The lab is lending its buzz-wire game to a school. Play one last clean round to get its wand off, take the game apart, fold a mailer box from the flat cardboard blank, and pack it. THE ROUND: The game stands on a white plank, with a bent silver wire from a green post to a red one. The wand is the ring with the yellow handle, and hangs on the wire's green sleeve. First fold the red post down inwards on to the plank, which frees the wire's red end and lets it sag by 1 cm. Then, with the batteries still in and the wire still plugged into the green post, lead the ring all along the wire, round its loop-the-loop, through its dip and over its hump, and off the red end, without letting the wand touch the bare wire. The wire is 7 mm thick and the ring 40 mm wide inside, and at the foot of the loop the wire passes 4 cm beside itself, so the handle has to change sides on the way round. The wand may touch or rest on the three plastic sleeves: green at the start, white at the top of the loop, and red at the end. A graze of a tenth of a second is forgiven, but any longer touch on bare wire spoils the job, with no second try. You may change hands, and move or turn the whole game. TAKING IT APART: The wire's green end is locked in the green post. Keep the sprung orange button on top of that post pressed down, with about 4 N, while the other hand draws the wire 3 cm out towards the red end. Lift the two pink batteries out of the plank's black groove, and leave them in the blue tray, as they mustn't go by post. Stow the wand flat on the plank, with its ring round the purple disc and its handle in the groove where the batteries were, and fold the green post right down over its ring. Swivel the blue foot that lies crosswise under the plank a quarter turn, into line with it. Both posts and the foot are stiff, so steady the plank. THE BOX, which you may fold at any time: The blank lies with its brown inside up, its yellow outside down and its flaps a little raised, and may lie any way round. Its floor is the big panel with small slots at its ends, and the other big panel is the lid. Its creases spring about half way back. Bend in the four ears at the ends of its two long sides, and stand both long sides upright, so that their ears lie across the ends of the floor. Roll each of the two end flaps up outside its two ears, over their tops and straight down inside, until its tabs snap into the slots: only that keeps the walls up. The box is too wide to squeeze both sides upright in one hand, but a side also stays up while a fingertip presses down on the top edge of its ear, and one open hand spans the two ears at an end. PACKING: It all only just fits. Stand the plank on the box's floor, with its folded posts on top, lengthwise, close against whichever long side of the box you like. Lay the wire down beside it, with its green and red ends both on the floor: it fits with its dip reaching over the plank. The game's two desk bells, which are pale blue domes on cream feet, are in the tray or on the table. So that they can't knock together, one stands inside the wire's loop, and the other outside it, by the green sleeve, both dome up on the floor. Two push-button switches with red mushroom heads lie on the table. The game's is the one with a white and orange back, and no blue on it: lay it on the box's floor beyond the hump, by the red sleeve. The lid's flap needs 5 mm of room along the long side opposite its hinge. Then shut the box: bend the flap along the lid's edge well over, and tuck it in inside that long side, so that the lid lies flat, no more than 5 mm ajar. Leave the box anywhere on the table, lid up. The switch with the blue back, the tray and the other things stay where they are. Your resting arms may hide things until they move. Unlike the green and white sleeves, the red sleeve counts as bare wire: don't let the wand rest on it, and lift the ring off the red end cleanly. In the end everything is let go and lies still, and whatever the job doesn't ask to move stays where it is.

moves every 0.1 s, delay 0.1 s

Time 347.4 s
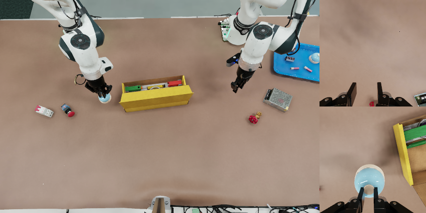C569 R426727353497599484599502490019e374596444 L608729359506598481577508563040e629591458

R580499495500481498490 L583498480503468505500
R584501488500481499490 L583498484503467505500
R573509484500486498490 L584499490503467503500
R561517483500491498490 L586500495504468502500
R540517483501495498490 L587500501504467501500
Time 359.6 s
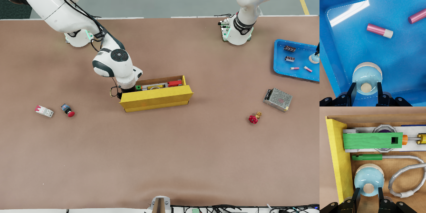C569 R459748350502599483599500512035e382613419 L745747426508598515410501543040e654603435

R499501502
hold
hold
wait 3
R497484502 L500499500500500500460
R494468505500500501500 L500499500500500500460
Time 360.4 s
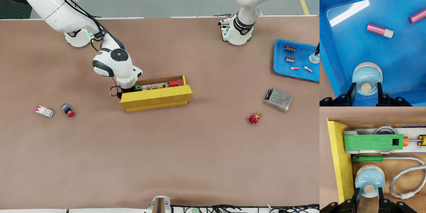C569 R458748350502599484599500512035e381611421 L745747426508599515410501543039e654603435

R488455511499507499500 L500499500500500500461
R481448515498513498500 L500500500500500500476
R462448526499524498500 L500500500500500500481
R445451534500533498500 L500500500500500500481
R436453532500540498540 L500500500500500500481
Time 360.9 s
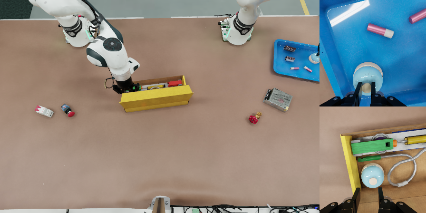C569 R453732356504599486600495494035e378602434 L745747426508599515410501543019e654603435

R434453527499543497540
R442455514499547496540
R450457504499549495540
R458459494499550494528
R463460486500551493515
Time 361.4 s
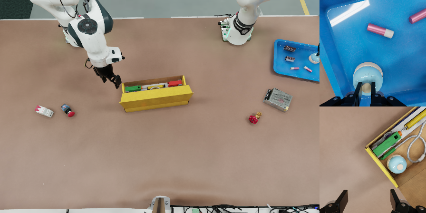C569 R432716363501599486579491440089e376593459 L745747426508599515410501543019e654603435

R464461482500551492500
R465462480501551492500
R467463478501548492500
R470463477501546493500
R481472482500532495500
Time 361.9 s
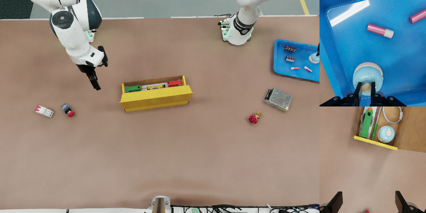C569 R417704358502599486528487405090e376592469 L745747426508599515410501543019e654603435

R491482487500518497500
R499490492500509498500
R502494495500505499500
R502494495500503499500
R502494494
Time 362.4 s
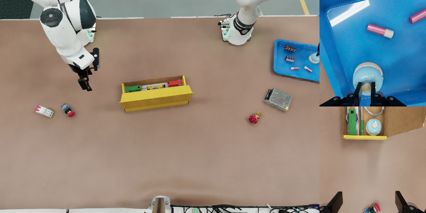C569 R415701357502599486514486402090e376592470 L745747426508599515410501543019e654603435

R502494495
R502496495
R501498497
R501501498
R501502499
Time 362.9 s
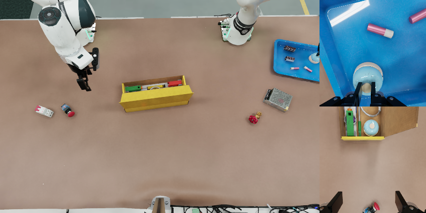C569 R415699355502599486512485402090e376592470 L745747426508599515410501543019e654603435

R501503499
R502503499
R502502499
R502502499
R501502499
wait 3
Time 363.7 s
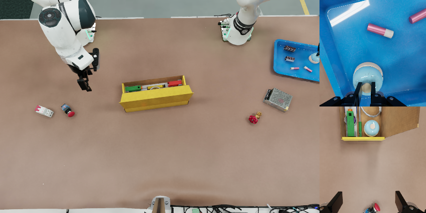C569 R415700355503599486512486402090e376592470 L745747426508599515410501543019e654603435

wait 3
L498488499
L496477498499499501490
L495461497
L492448496
L480445480499507503490
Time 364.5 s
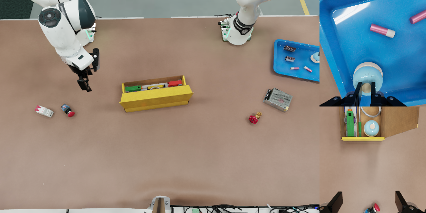C569 R415700355502599486512486402090e375592469 L746742425509598516410501543019e652601438

L468447463498515504490
L454457447498522505490
L447466439499525506490
L440475439499527505490
L437481441500528505490
